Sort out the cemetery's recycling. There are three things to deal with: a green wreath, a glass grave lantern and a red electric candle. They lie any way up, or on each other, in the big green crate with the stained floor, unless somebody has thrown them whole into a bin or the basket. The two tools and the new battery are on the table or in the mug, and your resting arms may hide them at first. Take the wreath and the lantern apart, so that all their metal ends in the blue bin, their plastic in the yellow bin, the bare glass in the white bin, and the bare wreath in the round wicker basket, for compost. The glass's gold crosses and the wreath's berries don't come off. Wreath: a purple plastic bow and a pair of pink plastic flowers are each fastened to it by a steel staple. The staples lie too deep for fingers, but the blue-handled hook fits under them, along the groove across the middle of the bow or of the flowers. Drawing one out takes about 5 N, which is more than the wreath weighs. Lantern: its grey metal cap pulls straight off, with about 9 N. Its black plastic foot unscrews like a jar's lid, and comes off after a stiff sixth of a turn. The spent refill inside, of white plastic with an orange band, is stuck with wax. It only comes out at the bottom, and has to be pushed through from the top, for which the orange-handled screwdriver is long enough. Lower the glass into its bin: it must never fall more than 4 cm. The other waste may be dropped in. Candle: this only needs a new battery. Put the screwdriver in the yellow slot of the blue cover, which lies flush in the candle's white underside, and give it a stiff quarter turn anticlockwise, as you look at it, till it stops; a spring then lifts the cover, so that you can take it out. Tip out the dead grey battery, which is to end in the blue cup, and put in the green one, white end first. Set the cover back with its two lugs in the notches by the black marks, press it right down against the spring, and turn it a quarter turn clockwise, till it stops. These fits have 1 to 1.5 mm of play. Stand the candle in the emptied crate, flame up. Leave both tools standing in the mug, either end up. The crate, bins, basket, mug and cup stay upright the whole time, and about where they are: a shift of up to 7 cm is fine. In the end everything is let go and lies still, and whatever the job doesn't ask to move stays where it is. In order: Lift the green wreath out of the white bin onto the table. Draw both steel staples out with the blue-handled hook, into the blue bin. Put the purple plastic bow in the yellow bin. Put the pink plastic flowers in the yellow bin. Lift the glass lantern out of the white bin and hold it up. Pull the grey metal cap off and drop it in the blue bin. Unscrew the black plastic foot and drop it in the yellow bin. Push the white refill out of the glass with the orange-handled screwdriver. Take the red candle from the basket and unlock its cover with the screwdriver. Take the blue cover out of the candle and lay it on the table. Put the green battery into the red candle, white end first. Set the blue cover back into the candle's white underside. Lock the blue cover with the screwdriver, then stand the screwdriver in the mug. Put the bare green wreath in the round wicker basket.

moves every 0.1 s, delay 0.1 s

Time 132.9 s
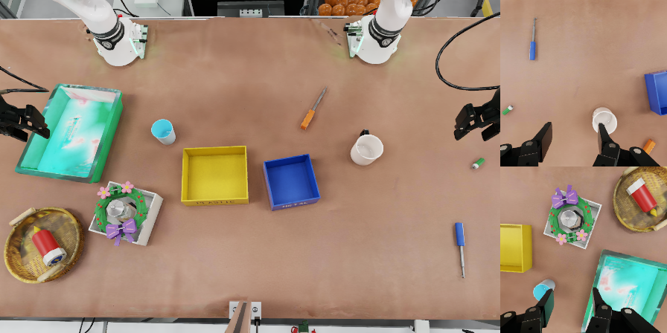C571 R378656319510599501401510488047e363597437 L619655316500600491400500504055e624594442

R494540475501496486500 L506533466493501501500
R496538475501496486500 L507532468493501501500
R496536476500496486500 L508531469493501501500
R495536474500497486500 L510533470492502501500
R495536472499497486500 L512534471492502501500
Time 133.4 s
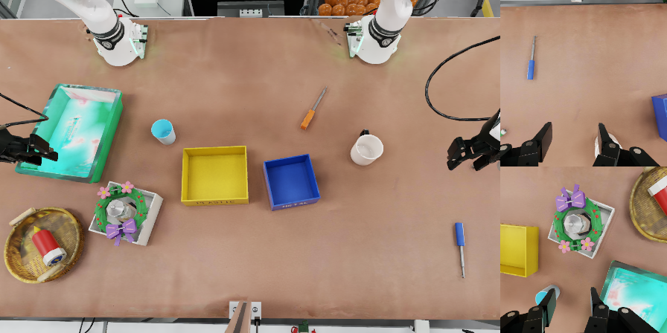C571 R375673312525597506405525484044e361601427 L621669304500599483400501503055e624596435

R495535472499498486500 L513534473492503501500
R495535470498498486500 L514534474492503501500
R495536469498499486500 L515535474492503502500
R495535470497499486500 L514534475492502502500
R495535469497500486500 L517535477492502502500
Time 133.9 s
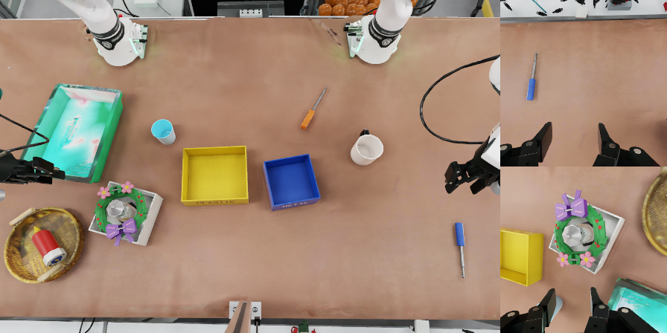C571 R372689304539592507410540483044e357607417 L626682293500596473400501504055e625599429

R495535469497500486500 L518535479491502502500
R496534469496500486500 L519533481491502502500
R496534468496501486500 L521534483491502501500
R496535467495501486500 L523534485492502501500
R497534468495502486500 L523533487492502501500
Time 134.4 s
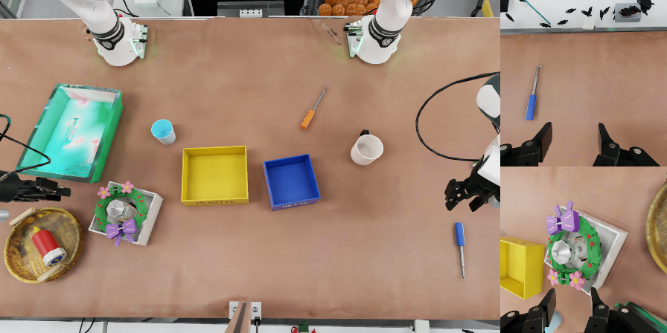C571 R369704297552585505416552483044e353616407 L633696285499593463400500504055e626602423

R499532469495502487500 L526534489492502501500
R501530471495502488500 L527534490491502501500
R503527473495502489500 L527533491491502501500
R509523478495502492500 L527534493491502501500
R514519482496501494500 L527534495492502501500
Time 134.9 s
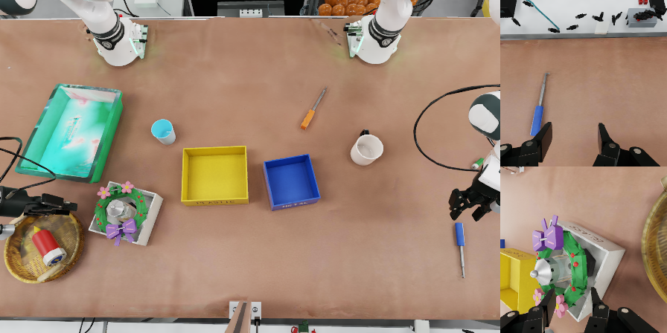C571 R368719290562579502423561483044e348626400 L644710282498589455400500505055e630606417

R517515486496501495500 L527533496492502500500
R514506489497501496500 L528532498492502500500
R509500490497501497500 L528532500491502500500
R505496492497501497500 L528531502492502500500
R504495492497501497500 L529531505492501500500
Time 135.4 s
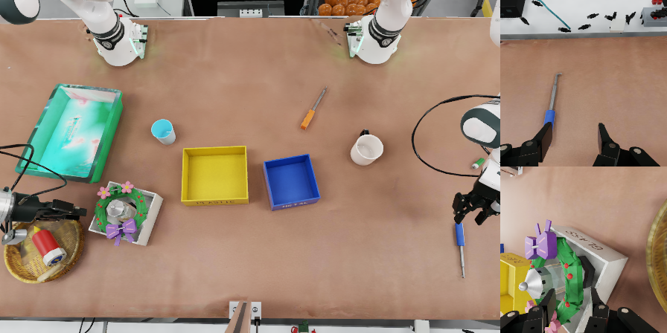C571 R372725287564577501424563483044e348629397 L655723281497584446400500506055e637611412

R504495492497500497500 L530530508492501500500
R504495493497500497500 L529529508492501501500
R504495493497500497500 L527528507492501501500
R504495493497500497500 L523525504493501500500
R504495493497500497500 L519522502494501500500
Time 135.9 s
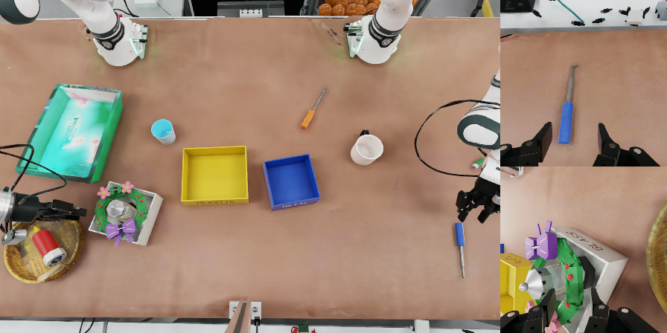C571 R372725287564577501424563483044e348629397 L667736284496579439400499506055e652618410

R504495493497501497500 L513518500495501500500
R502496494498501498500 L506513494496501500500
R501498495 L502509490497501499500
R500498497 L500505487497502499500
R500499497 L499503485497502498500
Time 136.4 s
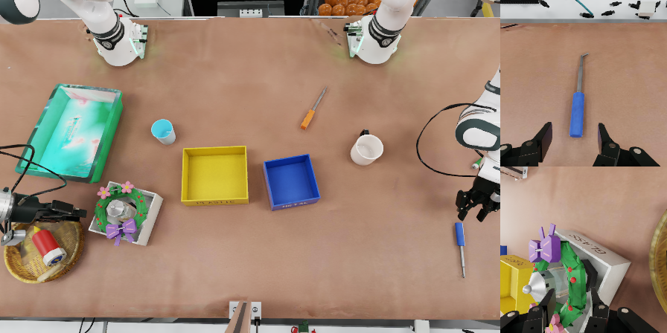C571 R372724286565576499425564482044e348629397 L671743286495578437400498505055e662624410

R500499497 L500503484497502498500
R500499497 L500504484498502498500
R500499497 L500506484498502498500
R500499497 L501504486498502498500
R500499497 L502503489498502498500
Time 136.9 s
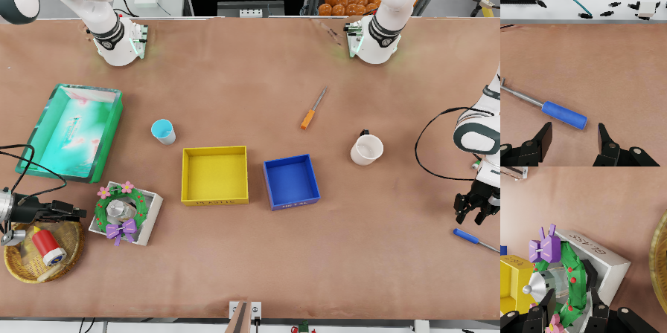C571 R372724286565576499425564482044e348629397 L670745283495577437400498506055e663626408

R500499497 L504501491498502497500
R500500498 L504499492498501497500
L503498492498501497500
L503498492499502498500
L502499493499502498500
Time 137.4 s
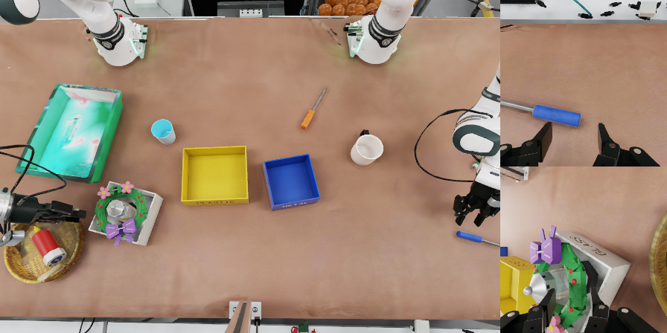C571 R372724286565576498425564482044e348630397 L671746282495577436400498506055e663628407

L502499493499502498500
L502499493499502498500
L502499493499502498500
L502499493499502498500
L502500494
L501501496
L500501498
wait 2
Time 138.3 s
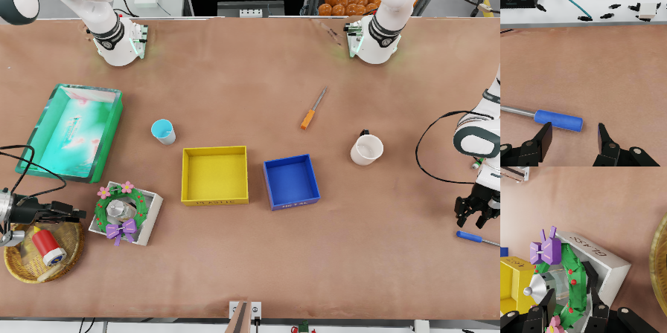C571 R373724285566575498426564482044e348630397 L671746281495576436400499507055e663628407

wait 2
L499491499504496506500
L498482498509492512500
L497475498513487516500
L496466498514484517500
L494465500515481514500
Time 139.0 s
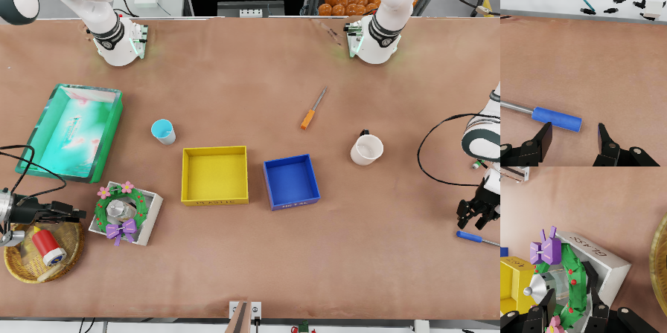C571 R373724285566575498426564482044e348630397 L671745280491581442401490502055e658627405

L494472502516478511500
L495482504516476508500
L496489503517476505500
L498494503515475503500
L500496503514474501500
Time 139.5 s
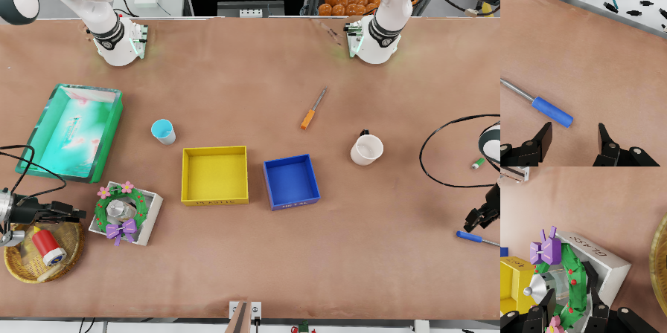C571 R373724285566575498426564482044e348630397 L669737279494590457405482474055e642621403

L502498502511473498500
L503501501510473495500
L504504499507473493500
L504506499506472491500
L505506499504472489500
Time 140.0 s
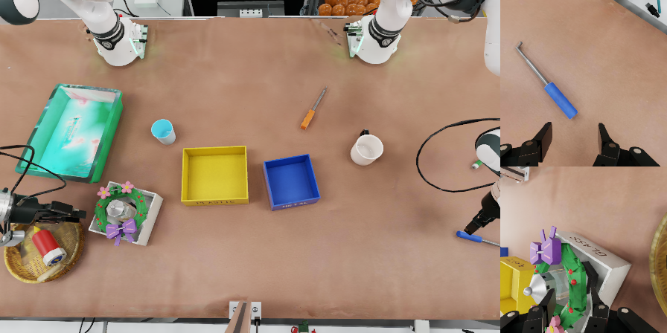C571 R373724285566575498426564482044e348630397 L668736279510595470417491445055e629622399

L505506499503472488500
L506506499500473487500
L507505499498473487500
L509506499495474486500
L510506500494474486500
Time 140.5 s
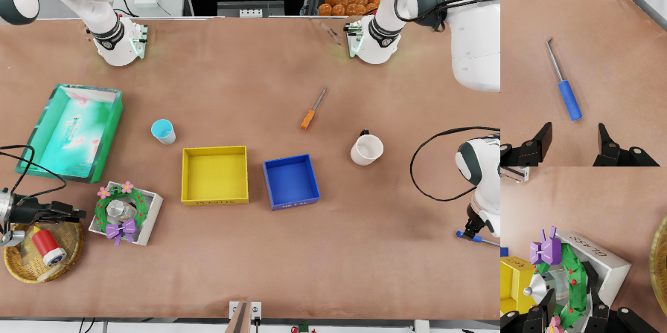C571 R373724285566575498426564482044e348630397 L667737278533592477438503422055e615628396

L510506501492474485500
L510506501490475484500
L512508501490477484500
L515510500491479485500
L519512500493485490500
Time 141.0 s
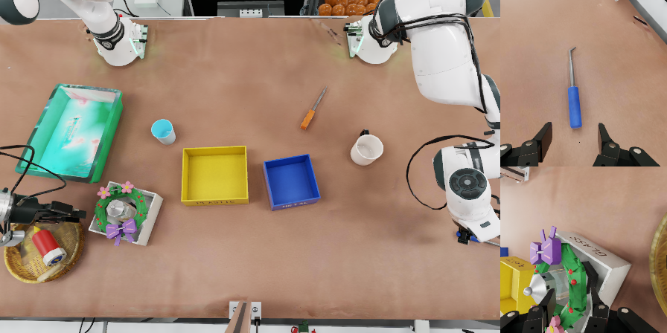C571 R373724285566575498426564482044e348630397 L666740277554582480462502408055e601637394

L522511500496489493500
L524510501498493496500
L523507502498494498500
L521506503498494499500
L520506503498494500500
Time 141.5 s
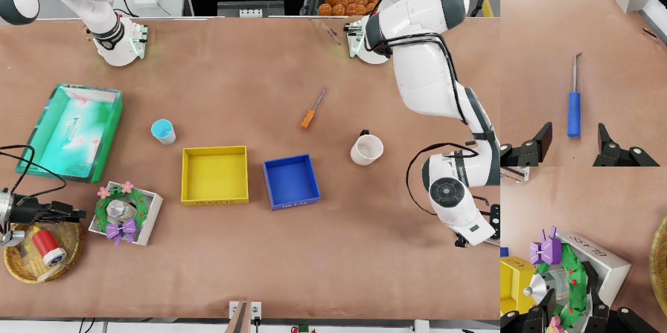C571 R373724285566575498426564482044e348630397 L669744276562576481469502405055e597645392

L519507503498495500500
L516506503498495500500
L514506503498496500500
L512504503498496501500
L511503503498496501500
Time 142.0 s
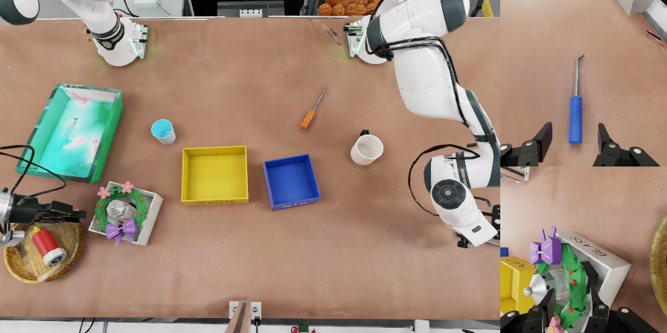C571 R373724285566575498426564482044e348630397 L671745276562576482470502405055e598647391

L511503503498496501500
L511503503498496501500
L511503503498496501500
L511503503498496501500
L511503503498496501500
L510503503499496501500
L506503502
L502502501
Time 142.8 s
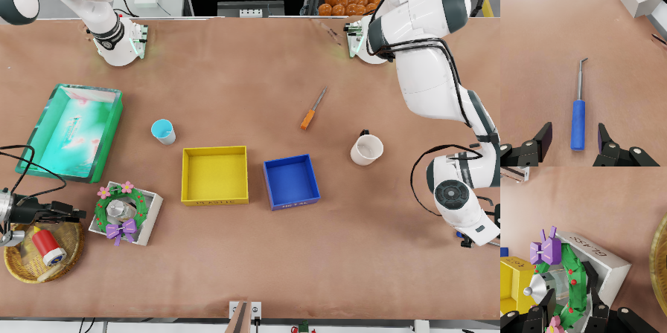C571 R373724285566575498426564482044e348630397 L674745276563576483472501404055e599647390

L498502500
L497502501
L497502501
L497502501
L497502501
L497502502
L498502502
L498502502
L498502502
L498502502
L498502502
L498502502
L498501502
L499501502
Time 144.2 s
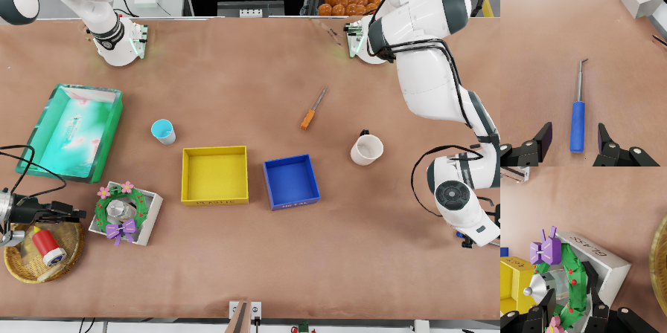C571 R373724285566575498426564482044e348630397 L674746276563576482473500404055e599647390

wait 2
R502502501 L501502501
R504505501 L502505500
R505506501499500500500 L503506499
R506508501 L504507498
R507509502 L504508497499501499500
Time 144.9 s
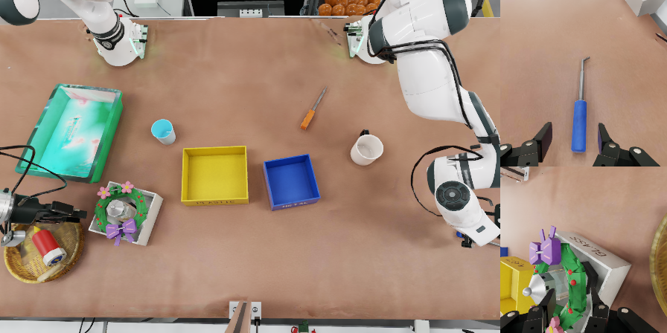C571 R373724285566575498426564482044e348630397 L675747276563576483473501404055e600648390

R507509503499501500500 L504507496
R508509503 L504507495
R508509504 L504507494
R508508504 L504506493
R508508504499501500500 L505506493
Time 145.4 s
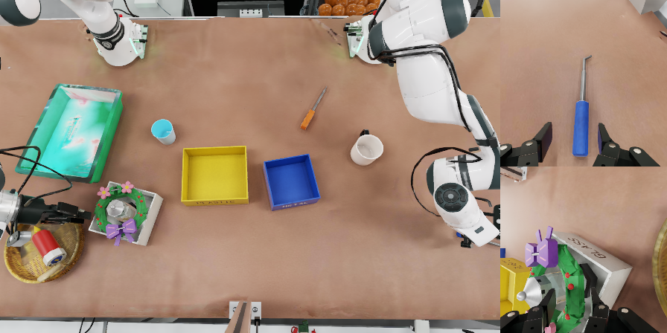C571 R375727285565576498425564482044e348630396 L676750277563576484474501404055e600650389

R508508503 L505507493
R507507503 L505506493
R508507503 L505507493
R508507503 L505507493
R508507503 L504507493
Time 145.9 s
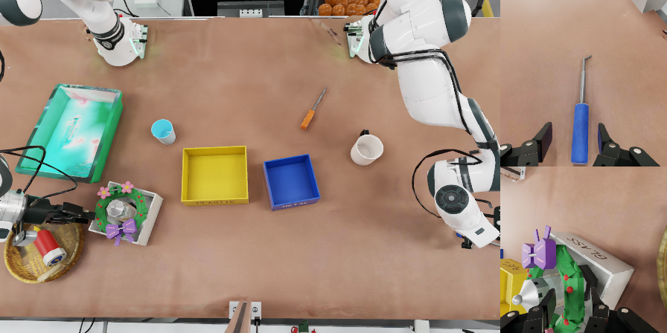C571 R377730285565576497425564482044e349630396 L678752276563576484474502404055e602652388

R508508503 L504507493
R508509502 L504507493
R508508502 L504506493
R508508502 L505506493
R509508502 L505507493
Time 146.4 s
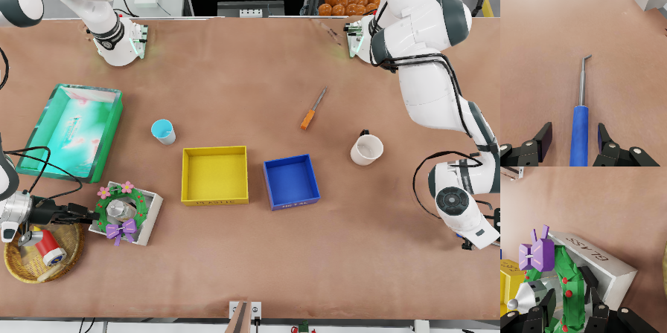C571 R379732285565576497425564482044e350631396 L680754275564576484474502404055e603654387

R508508502 L504507493
R508508502 L504507493
R508508502 L505507493
R508508502 L504506493
R506506502 L503504494
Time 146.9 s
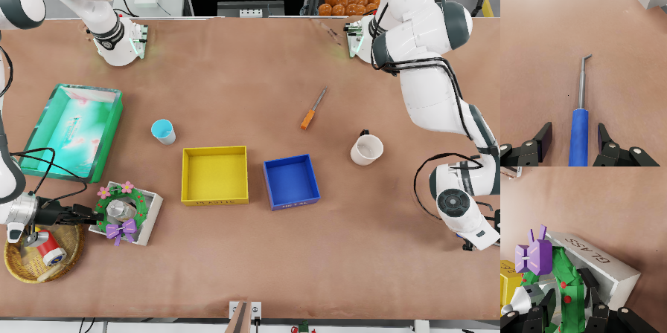C571 R381735285565576497425564482044e350632395 L682757275564576484474502404055e605656386

R505504502 L501503494
R503502503 L500501495
R503501502 L499500495
R502500503 L499500495
R502500503 L499500495
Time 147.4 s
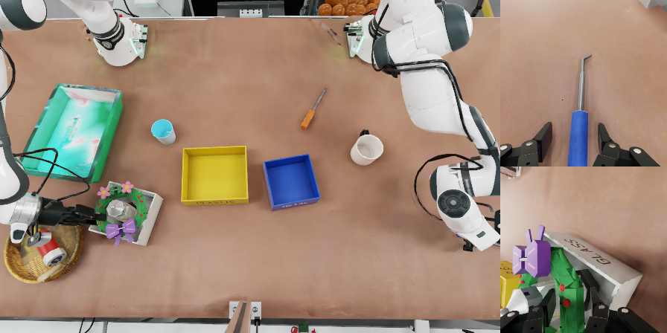C571 R382736285565576497425564482044e351633395 L683757274564575484474502404055e605657386

R502500503 L499500496
R502500503 L499501496
R502500503 L499501496
R501499503 L499501496
R501498502 L500500496
R500497502 L500500496
R500497502 L500500497
R500497502 L500500497
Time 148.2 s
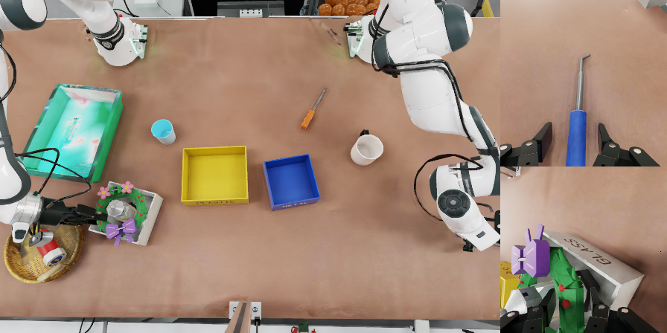C571 R382737285565576496425564482044e351633395 L682758274563576483473501404055e605657386

R500497502 L500500497
R500497502 L500500497
R500497502 L500500497
R499497502 L500500497
R499497502 L500500498
R499497502
R499498501
R499498501
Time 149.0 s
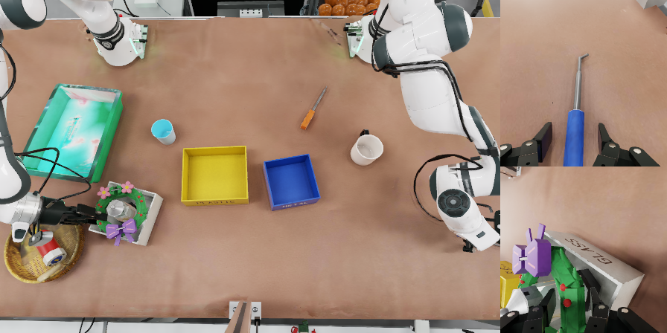C571 R382736286565576496425564482044e351632395 L682758273563576482473500404055e605657386

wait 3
R499499501500500500460 L501499500501500499460
R499499501500500500460 L501499500501500499460
R499499501500500500460 L501499500501500499460
R499500501500500500470 L501499501501500500461
R499500501500501500470 L502499501501500500477
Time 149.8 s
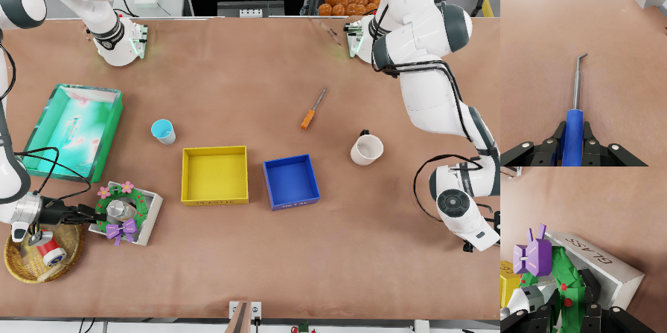C571 R382736286565576496425564482030e351632395 L682758273563576482473500404021e605657386

R499500501500501500470 L502499501501500500480
L501499501501500500480
L500499501501500500480
hold
hold
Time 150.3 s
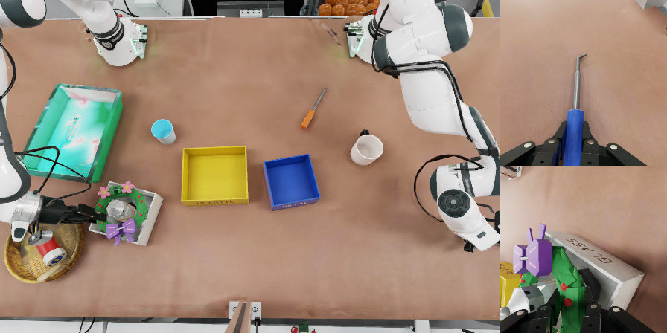C571 R382736286565576496425564482030e351631395 L682758273563576482473500404020e606657386

hold
hold
R500490500 L498489502
R500480500 L497479503
R500463500 L494462504
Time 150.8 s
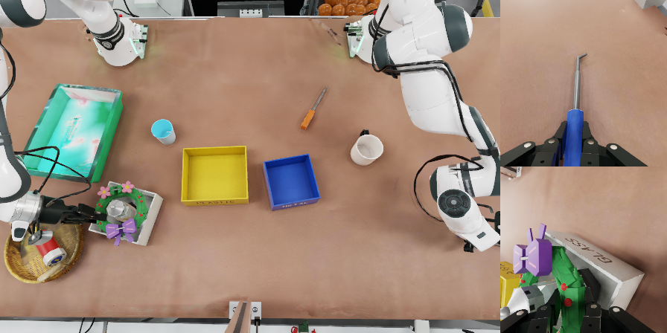C571 R382736286565576495425564482030e351631396 L682757273563576482473500404020e606657386

R500449500 L491447507
R500438503 L487438511
R500434505 L485435516
R498435506503500500490 L486436521
R497438507503499500490 L487439524
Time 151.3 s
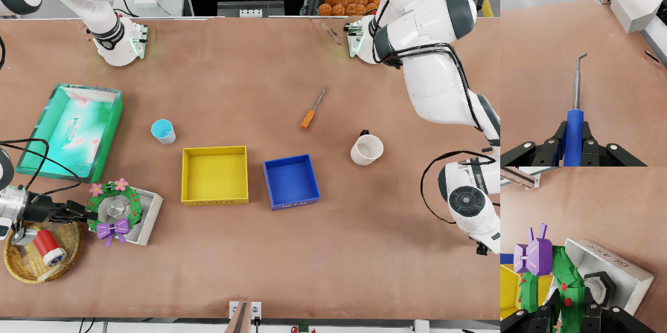C571 R383719284566575493426564481030e352625399 L680739270564575481472499404020e604649388

R496458506504499501490 L490459523
R495476505504499501490 L494477521
R494491503504500502490 L497492519
R494499502504500502490 L500499517
R494500502504500502490 L500500515
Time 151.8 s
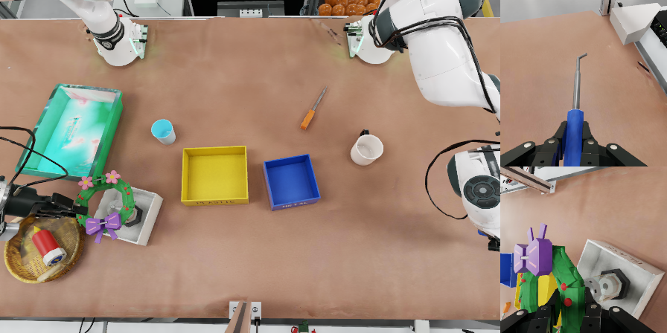C571 R384706285567574493426565480030e352620404 L677726272562576481473499404020e602640392

R495499502504499502490 L499498514
R495499501504499502490 L498498512
R495499501504499502490 L499497511
R495499501504499502490 L500497510
R495499501504500502490 L500497510
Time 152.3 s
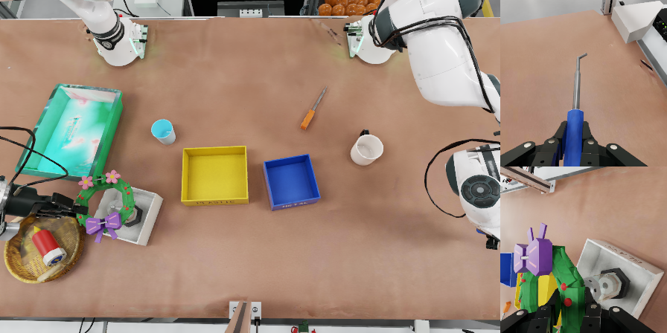C571 R384706286567574493427565480030e352620404 L677727273563576482473500404020e601640393

R495499501504500502490 L500497510
R495498499503500502490 L500497510
R496497498 L500497510
R496497498 L500496509
R496497498 L499497508
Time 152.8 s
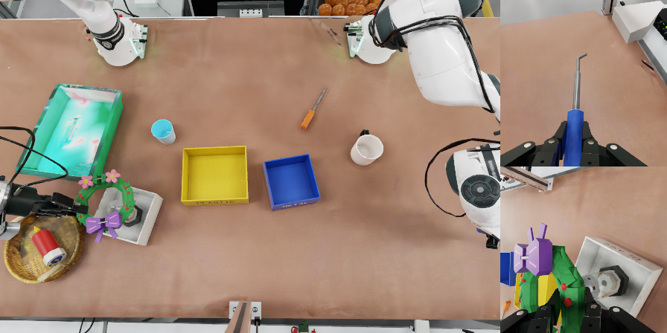C571 R383707286566575494426565482030e352620404 L678727274563576483473501404020e601639393

R496497498 L499498505
R497497498 L499499503
R497497497
R498498496
R499500497
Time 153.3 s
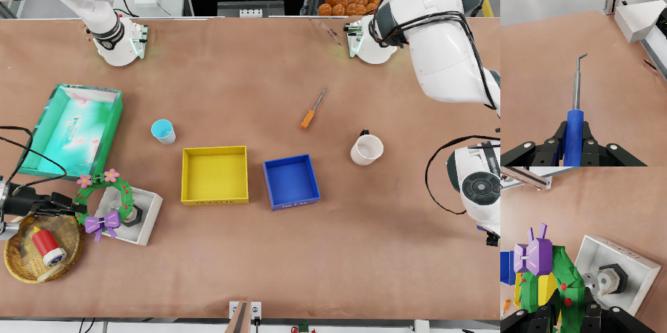C571 R383706287566575495425564482030e352620404 L677726276563576483473501404020e601638394

R499501497
R499501497
R499501497
R499501497
R499501497
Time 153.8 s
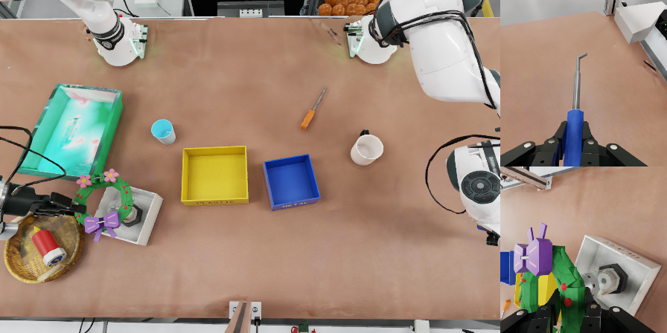C571 R382705287566575495425564482030e352620404 L677726276563576483473501404020e601637394

R499501497
R500501497
R500501498
hold
hold
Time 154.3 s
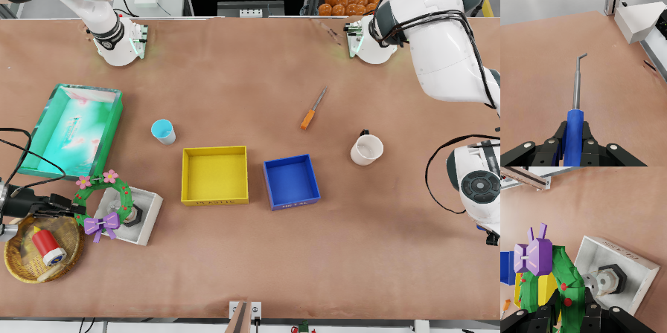C571 R382706286565575496425564483030e352621403 L677726276563576483473500404020e601637394

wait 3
R509504512499499500490
R518508524499498500490
R525511534499497500490
R531511542498496501490
R533509547497496501490
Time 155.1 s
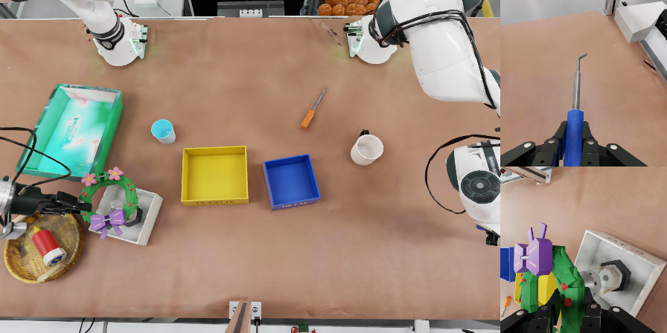C571 R386709290566575499426565482030e352620404 L677726276563576483473500404020e601637394

R532507548497497501490
R531505550496497500490
R530504550496497500490
R530504549496498499490
R530503549496498499490 L487495506501500502490
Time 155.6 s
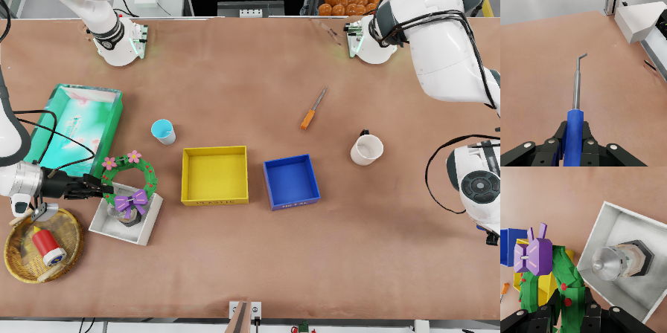C571 R397713303564576503426563478030e356612411 L677726276563576483473500404020e601637394

R531502549495498499490 L474491513502500505490
R530501548495499499490 L464487520503500508490
R530500549495499499490 L457484527504499509490
R529500550496499499490 L455483531505499510490
R527500549496498499490 L456484533505499510490
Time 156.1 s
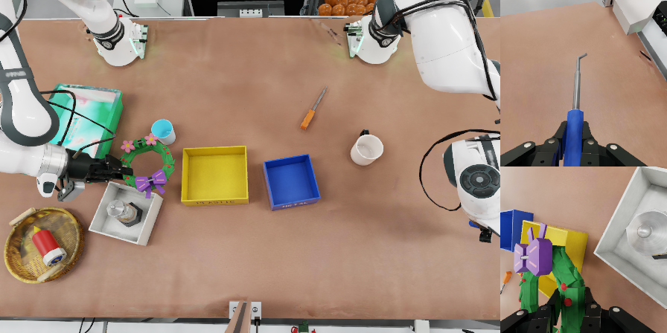C571 R409715318564576506427563475030e360606419 L668723278558579483473499404020e600631398

R527501549495498499490 L456486533505499511490
R527501548495498499490 L457487533505499511490
R526502547495499500490 L458488532505499511490
R526502548495499500490 L457487531505499511490
R526501548495499500490 L456487531505499511490
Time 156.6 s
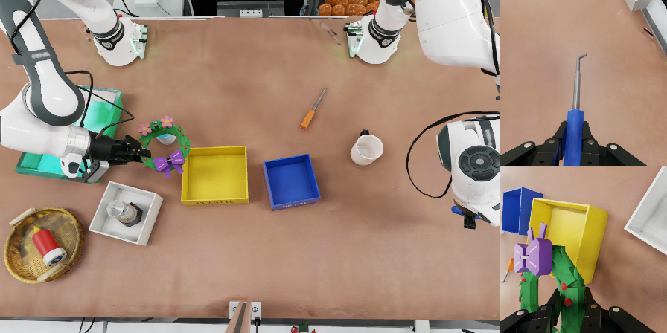C571 R420716332564576509428564471030e364601427 L653717287549586487473500404020e598620407

R525501548495499500490 L456487530505499511490
R524501548495499500490 L455487530505499512490
R524502548495499500490 L455487530504498512490
R522502547495498500490 L455487529504498513490
R521505546495498500490 L454487529504498513490
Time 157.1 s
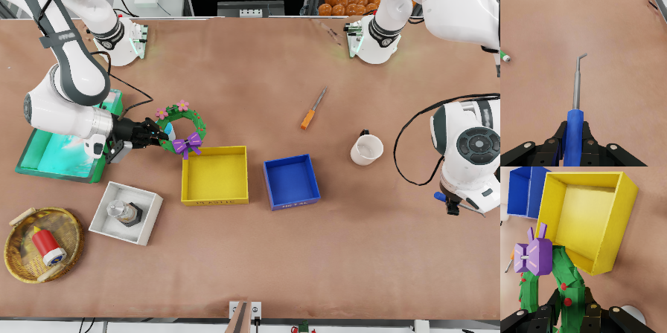C571 R432717347564576511430564468030e367598434 L638711296540591491472502404020e599612415

R521507545495499500490 L454487529504498513490
R520508543495499500490 L454487528504497513490
R519512542495499500490 L453487528504497513490
R517515542495499500490 L453487529504497513490
R515517540495499501490 L454487528504497513490
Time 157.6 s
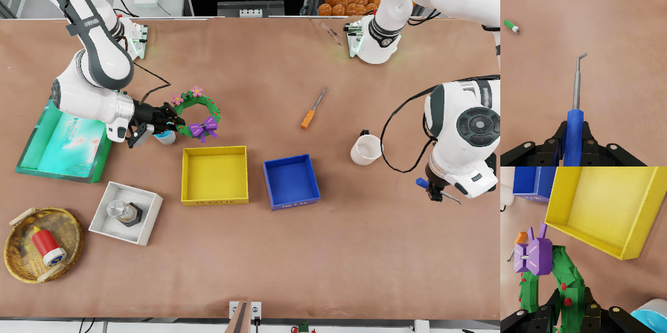C571 R443721361564576514431564465030e370596440 L623706304529596494473502404020e602606422

R514521539495499501490 L453486528505498513490
R514524538495499501490 L453486528505498513490
R513526536496499501490 L454486527505498513490
R512530533496499501490 L453486528504497513490
R511533530496499501490 L453485528504497513490
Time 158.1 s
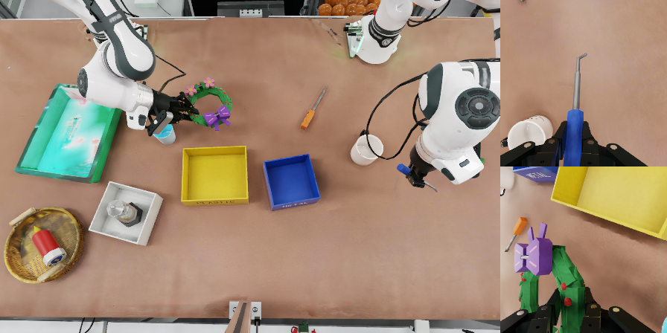C571 R452728374563576515432563462030e373596441 L608701312517599498473503404020e606601429

R510535527496499501490 L453486528505497513490
R505537521497500501490 L453485529505497513490
R501538515 L453485528505498513490
R497538510 L453485527505498513490
R495535506 L452485528505498513490
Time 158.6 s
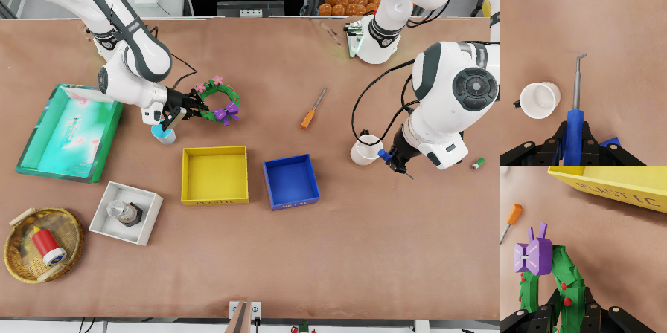C571 R457739383563576515433563460030e377599436 L592695321505600502473503404020e609598434

R495531502 L452485528505497513490
R496527500497500501490 L453485528505497513490
R497522499497500501490 L453484528506498513490
R496518500497501501490 L454484528506498513490
R495515500497501501490 L456485526506498512490
